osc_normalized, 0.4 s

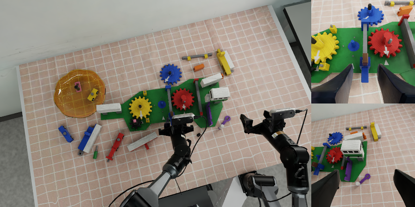R 253 -318 257, 73 2 -69, -10 -99 -14, 90. L 346 -38 104, 70 -12 -70, -16 -99 0, 41. Camera 167 97 1180, 25 -7 -97, -27 -96 0

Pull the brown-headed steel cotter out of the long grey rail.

[0.000, 0.000, 0.000, 0.000, 0.000, 0.000, -0.77, 0.078, 0.001, -0.073, -0.007, -0.006, -0.070, 0.19]
